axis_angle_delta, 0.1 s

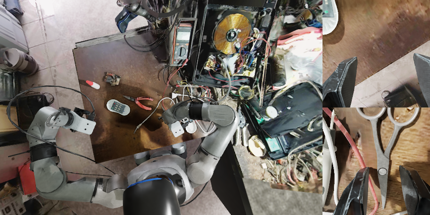R 198 -100 14, -1 0 -100, -25 97 0, 30. L 272 241 102, -12 -13 -98, -80 60 2, 54. Camera 199 -59 705, 8 -3 -100, -26 -96 1

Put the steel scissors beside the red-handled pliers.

right position: -0.1 -0.1 -0.5; rotation: -0.84 0.07 0.54 0.4; gripper: 3.0
left rotation: -0.09 -0.93 0.37 0.1; gripper: 5.4
